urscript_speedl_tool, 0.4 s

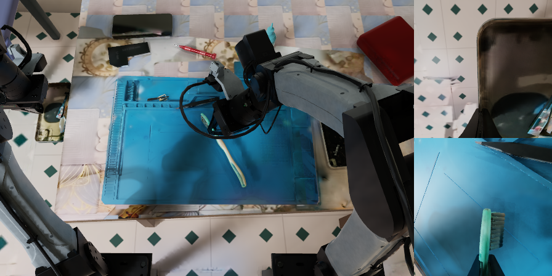R 13 670 285, -58 81 -6, 70 53 48, 6. L -388 720 357, 3 100 -3, 100 -3 3, 2. Camera 717, 0 93 37, 100 0 0

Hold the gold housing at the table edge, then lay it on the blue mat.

speedl(in_tool([-0.004, 0.007, 0.011, 0.02, 0.01, 0.00]), a=5) # right
rq_move(255) # right
speedl(in_tool([0.000, 0.000, 0.001, 0.00, 0.00, 0.00]), a=5) # left
rq_move(255) # left
